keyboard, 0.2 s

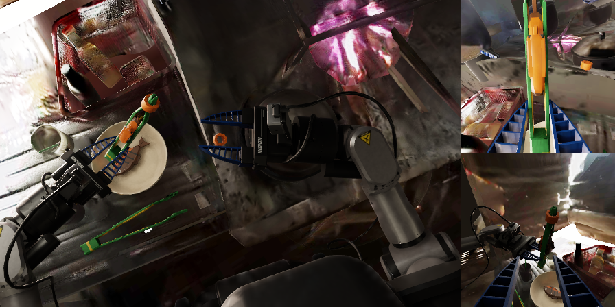R -44 719 185, -100 -8 4, 3 17 98, 48. L -238 828 189, 67 19 72, 69 22 -69, 28. Camera 1001, 0 98 20, 100 0 0

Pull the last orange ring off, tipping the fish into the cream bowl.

R> r1 L> a8 f9 s9 i6 q1 j11 x28
